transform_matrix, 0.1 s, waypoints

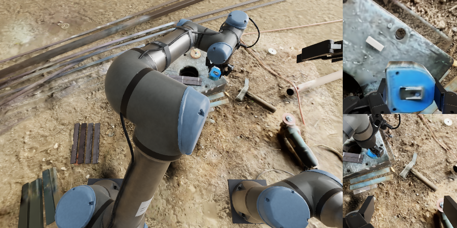R 375 -355 478, 46 1 -89, 3 -100 1, 88. L 599 -206 114, 0 0 -100, -55 -84 0, 58. Camera 76 25 813, 38 0 -92, 1 -100 0
right matrix: 0.887 0.026 0.461 0.375 0.026 -1.000 0.007 -0.355 0.461 0.006 -0.887 0.478; gripper: 0.088
left matrix: 0.837 -0.548 -0.005 0.599 -0.548 -0.837 0.002 -0.206 -0.005 0.001 -1.000 0.114; gripper: 0.058

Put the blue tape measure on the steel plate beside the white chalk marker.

left matrix: 0.837 -0.548 -0.004 0.602 -0.548 -0.837 -0.001 -0.216 -0.003 0.003 -1.000 0.097; gripper: 0.048
